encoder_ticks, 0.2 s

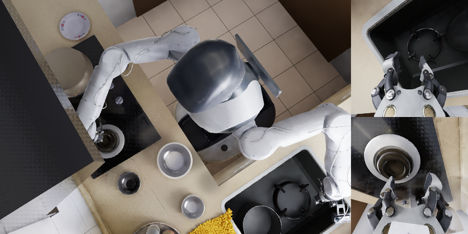R joints 18 -71 -35 -57 10 -19 62, 566 -188 269, 13 0 -99, 81 -57 11, 80. L joints 0 77 33 -96 5 -5 -32, -220 676 246, 5 41 -91, 91 -40 -13, 49. Camera 299 158 1574, -11 -16 -98, -84 54 0
2252,1242,1653,1396,2160,1835,2757,80,2051,2928,2428,957,2106,1987,1685,49

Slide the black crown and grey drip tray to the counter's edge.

2250,1242,1653,1396,2159,1835,2756,80,2051,2928,2428,957,2106,1987,1685,50
